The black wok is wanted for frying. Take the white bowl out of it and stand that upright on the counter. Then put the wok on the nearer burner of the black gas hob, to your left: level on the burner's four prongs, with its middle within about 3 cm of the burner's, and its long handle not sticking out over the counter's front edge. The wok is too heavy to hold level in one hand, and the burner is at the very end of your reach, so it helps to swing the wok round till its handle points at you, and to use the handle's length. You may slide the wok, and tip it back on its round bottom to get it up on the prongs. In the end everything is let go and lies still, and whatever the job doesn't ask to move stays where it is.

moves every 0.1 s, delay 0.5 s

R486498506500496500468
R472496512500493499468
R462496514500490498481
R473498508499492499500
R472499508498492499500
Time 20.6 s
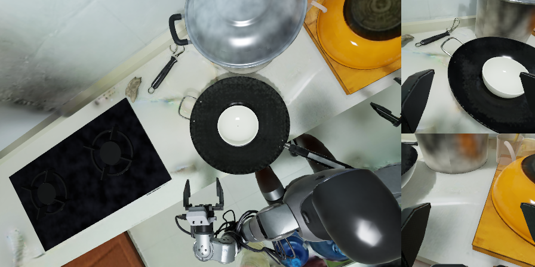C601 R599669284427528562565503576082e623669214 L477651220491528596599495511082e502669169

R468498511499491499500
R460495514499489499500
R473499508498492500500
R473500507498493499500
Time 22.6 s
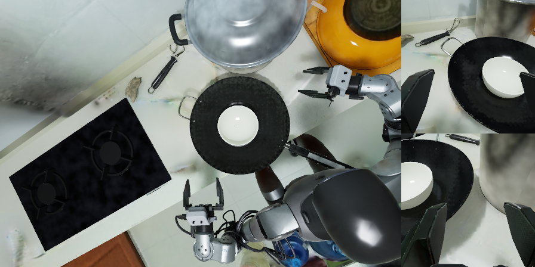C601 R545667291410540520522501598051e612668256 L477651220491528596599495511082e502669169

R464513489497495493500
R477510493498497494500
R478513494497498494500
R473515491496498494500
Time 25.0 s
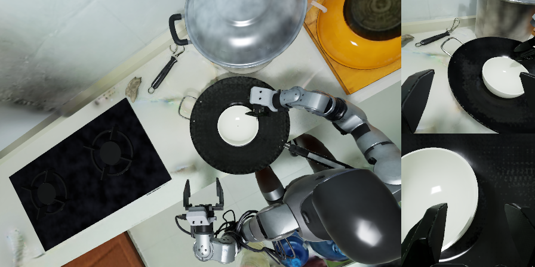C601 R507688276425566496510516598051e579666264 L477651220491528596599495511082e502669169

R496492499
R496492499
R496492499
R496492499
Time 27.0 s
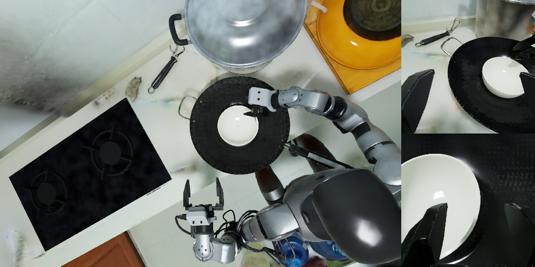C601 R505688275424564495507516598051e578664265 L477651220491528596599495511082e502669169

R493510501
R494509502
R494507501
R495507502500500499500
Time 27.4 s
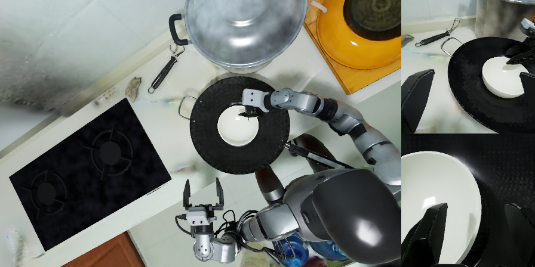C601 R501693275424564495507516598051e576665264 L477651220491528596599495511082e502669169

R495506501
R495506501
R497504501
R498502501
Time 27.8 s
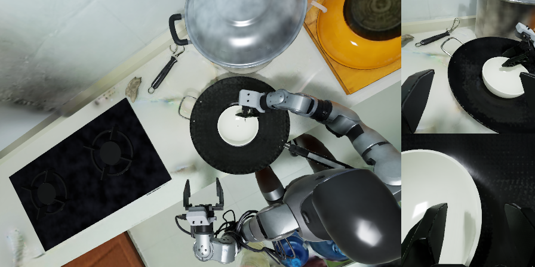C601 R498696275424564495508516598051e574665263 L477651220491528596599495511082e502669169

hold
hold
hold
hold
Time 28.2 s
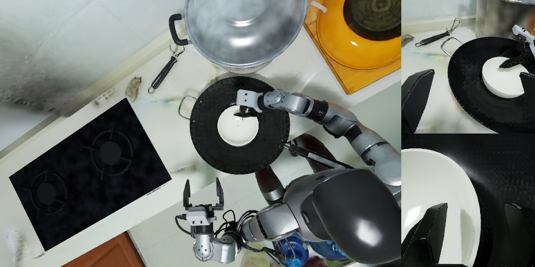C601 R497698276424565494508517598051e572665262 L477651220491528596599495511082e502669169

hold
hold
hold
R500500500501500500460
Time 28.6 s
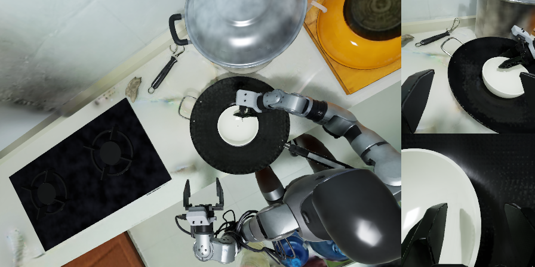C601 R497699276424565495508517598051e572665262 L477651220491528596599495511082e502669169

R500500499500500500460
R500500499500500500464
R500500499500500500484
R500500500500500500492
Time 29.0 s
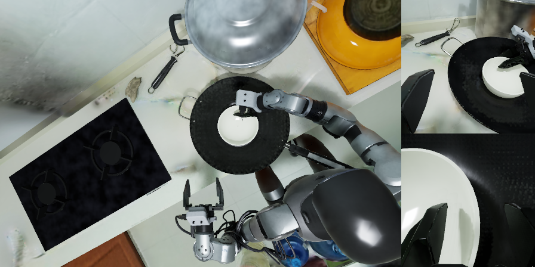C601 R497699276424565495508516598051e572665262 L477651220491528596599495511082e502669169

R500500500500500500492
R500500500500500500492
hold
hold
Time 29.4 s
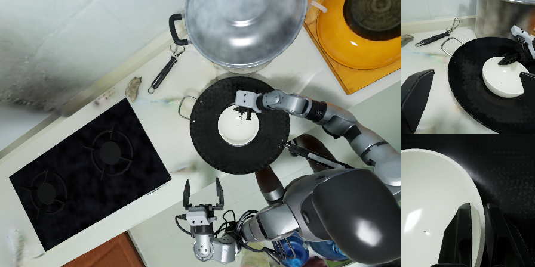C601 R496699275424565495507516598009e572665262 L477651220491528596599495511082e502669169

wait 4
R502479500500499502492
R505457501500498504492
R505439501500497507492
R502433498499496509492
R501456496498497506492
R501479496498498504492
R500493497
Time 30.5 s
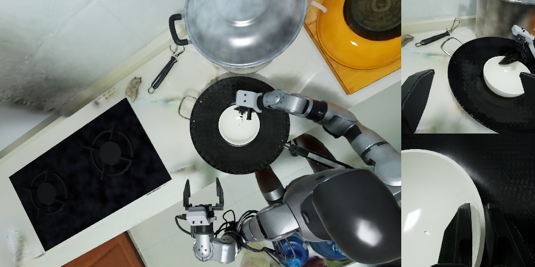C601 R498697276425566496508515599009e572664263 L477651220491528596599495511082e502669169

R499494499
R499495500
R499495500
R499495500
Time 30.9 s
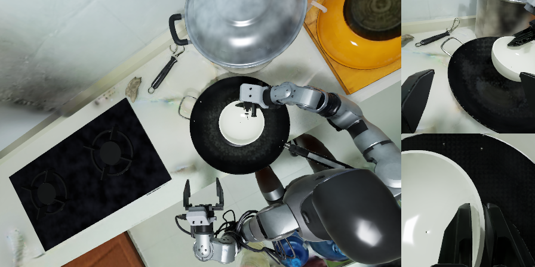C601 R498679277421561494504514599009e573659267 L477651220491528596599495511082e502669169

R499495500
R499495500
R499495500
R499495500
R499495500
R499497500
R499498499
hold
R504497502500501501492 L500500500500500500473
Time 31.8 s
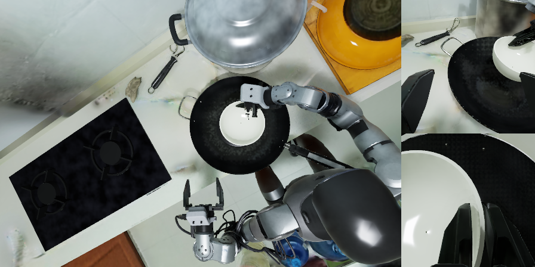C601 R499679276421561493503515599009e573659267 L477651220491528596599495511082e502669169

R510495504500502502492 L500500500500500500473
R514494506500503503492 L500500500500500500485
R514494506500503503492
R513492506501502504492 Le504497493
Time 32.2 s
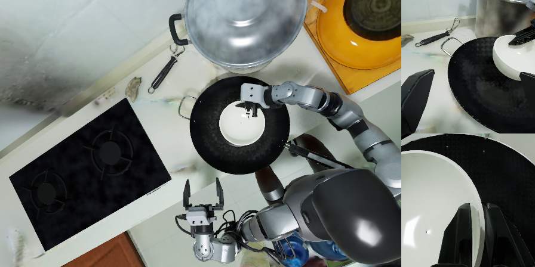C601 R499678277420560493503516599009e574659267 L477651220491528596599495511082e502669169

R514493506500502504492 Le505496491
R514493505500503504492 L502499500
R513493505500503503492 L501497500
R514494505500502502492
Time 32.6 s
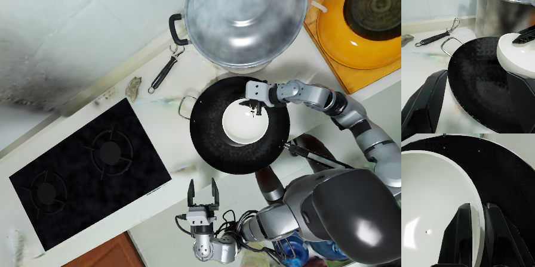C601 R502677278418558495505516599009e576660267 L477651220491528596599495511056e502669168

R515496507500503502492
R516498506 Le506495491
R515497505500502502492 Le507494489
R516497506500503501492 L501498500
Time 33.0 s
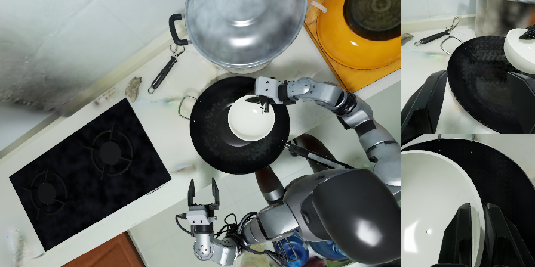C601 R507674281416554498508516598009e581662268 L477651220491528596599495511056e504669167

R515498504 L500497501
R515497505500502501492e517498501
R515498506500503501492e518498501
R514498505500502502492 Le505496493
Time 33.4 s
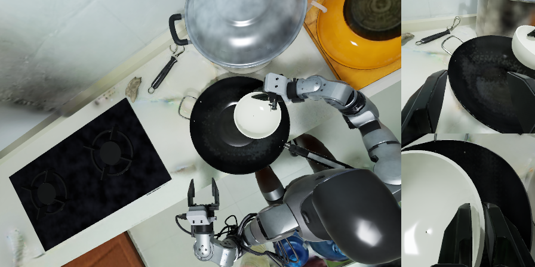C601 R512673283415552501511516598009e585663268 L477652220491529595599495511056e504668166

R513498503499502502492 Le506495491
R515498506
R515498506500502501492
R516499506500503501492
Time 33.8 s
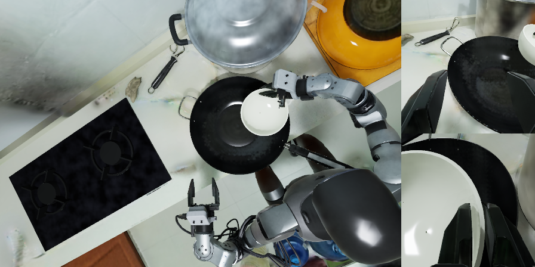C601 R518672286415552504514515598009e590663268 L477651220491528596599495511056e505667164

R516498506500503501492
R516498506500503501492
R516498507 Le505496494
R516499507499503501492 L498504503499500499500e503495495
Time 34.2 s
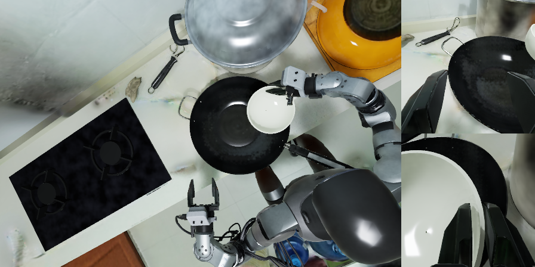C601 R523672288414551506516515598009e596663267 L477651220491528596599496511056e507666162

R516500507500503501492 L497506507498501498500
R516500506500503501492 L495508509498501497500
R517500507500503501492 L495508510497501497500
R516499507500503501492 L494509509497501498500
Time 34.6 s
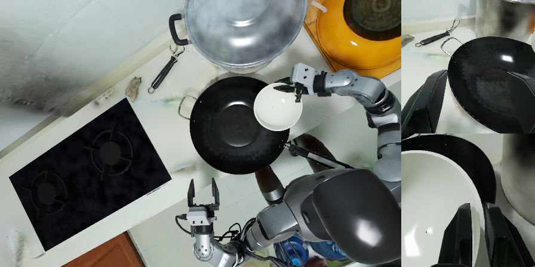C601 R528672290414551509519515597009e600663267 L477651220491528596599496511056e507666162

R517499507500503501492 L494509509497501498500
R517500507500504501492 L493510509497500498500
R517500507500504500492 L494509509497500498500
R516500507500503500492 L494508509496501498500
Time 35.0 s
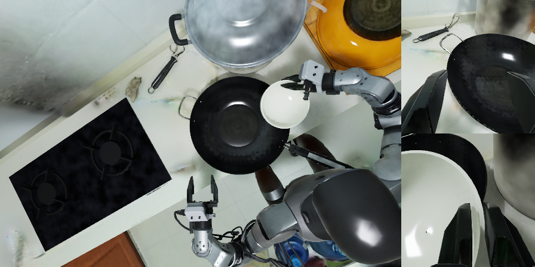C601 R534672292414550511522516596009e605662265 L476653222492530595599493510056e507664161

R517500507500503500492 L494509509496501498500
R517501508500504501492 L493509509496500498500
R518502509500505500492 L493509509497500498500
R519501509500504500492 L493508509497500498500
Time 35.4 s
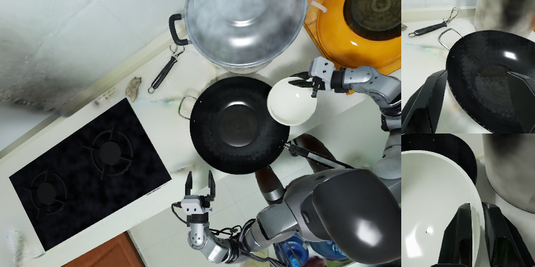C601 R539672294414550514525516596009e609662263 L474657225495533594599489510056e504664162

R520502510500505500492 L493509509497500498500
R520502510500505500492 L494508509497501498500
R519501510500505500492 L494508509497501498500
R519502510501505499492 L493508509497501499500
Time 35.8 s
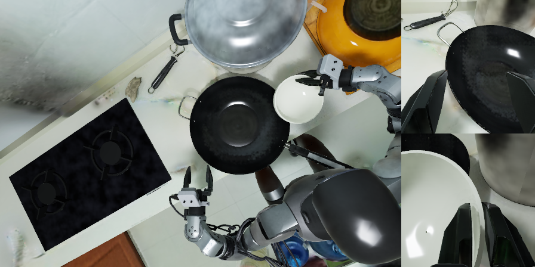C601 R544672295415549516527516595009e613661261 L472660228497537593598485509056e502664164

R520505510500505499492 L493508510496501499500
R520506510500505498492 L492509510496501499500
R520506510500505498492 L493508511497500498500
R520505509500504498492 L492509510497500498500
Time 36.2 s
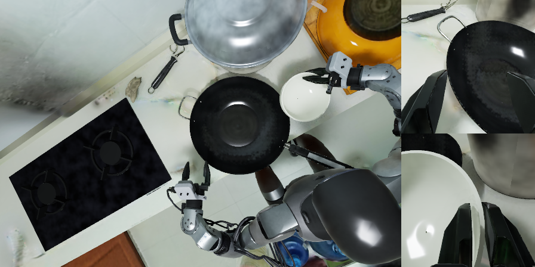C601 R549673297415549518530517594009e616661259 L470664231499541591598481510056e499663166

R521506509499504498492 L493508511497501498500
R521506509500505498492 L492508510496501498500
R516505507500504498492 L494504507
R513508506499504497492 L494505507498500500500
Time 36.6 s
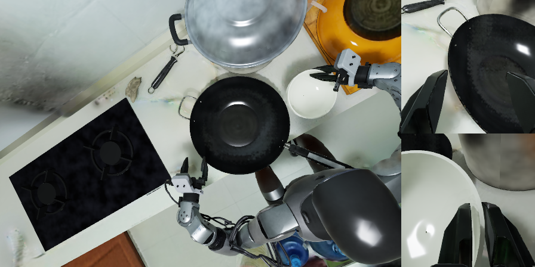C601 R555674299416549522534516593009e619660257 L468668234502545589597478510056e496662168

R512512506499503496492 L494505509498500500500
R513517505498503494492 L493506511497501499500
R513520504497503493492 L492507511497501499500
R513520504497503494492 L492508511497501498500
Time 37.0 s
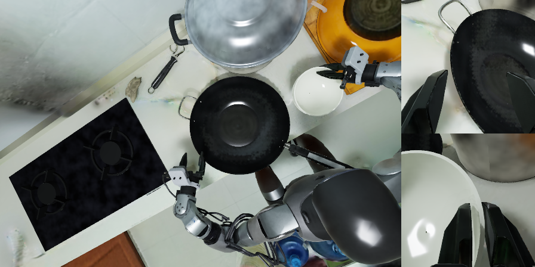C601 R560676301417550524537517592009e621660255 L466672237505549587596473510056e494661170

R513520504497503494492 L493507511497501498500
R513520504497503494492 L493506511497501499500
R511520503498502494492 L493507511497501499500
R510520502498502495492 L492507512497502498500
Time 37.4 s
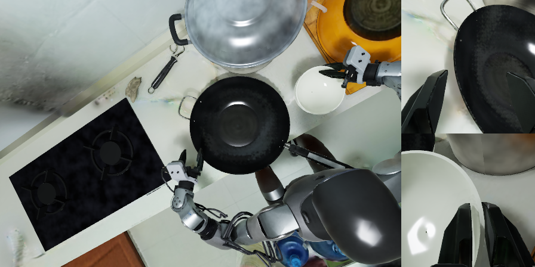C601 R562679302419553525539516591009e622660254 L464675240507551585595470510056e492661173

R509520501498502495492 L492506511497502498500
R508519501498502496492 L493506510497501499500
R508517501498502496492 L494505509497501499500
R507516501498502496492 L494504509
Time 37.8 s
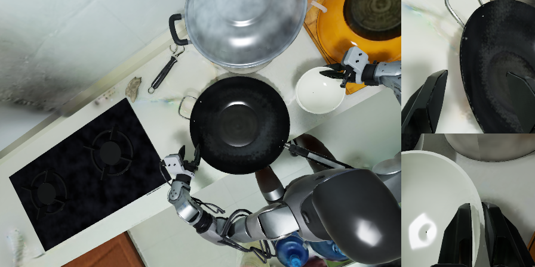C601 R564684303422558525541516590009e622660254 L462679243509555583594467511056e489659177

R507515501498502496492 L494502508498501500500
R507514501499502497492 L494501507
R507513502499502497492 L494499507499501500500
R506509502 L495497505
